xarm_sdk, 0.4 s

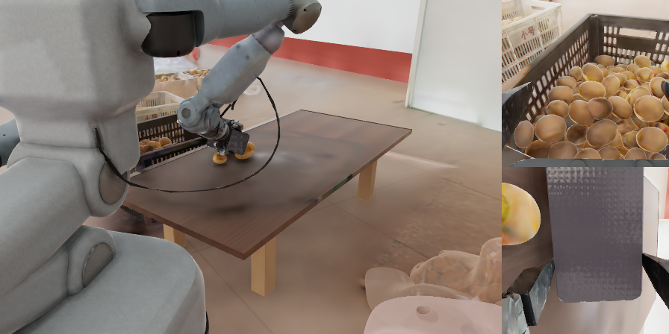R 491 -201 71, 84 -14 -53, 50 -19 84, 73. L 538 225 113, 95 -12 -28, -13 -99 -3, 101. Camera -730 -544 514, 90 22 -39, 23 -97 0
right.set_servo_cartesian([491.0, -201.2, 70.9, 122.0, -5.0, 77.3])
right.set_gripper_position(610)
left.set_servo_cartesian([538.1, 225.2, 112.6, -174.8, -73.4, -12.7])
left.set_gripper_position(850)

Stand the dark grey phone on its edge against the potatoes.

right.set_servo_cartesian([493.1, -201.2, 61.2, 121.7, -5.1, 77.3])
right.set_gripper_position(267)
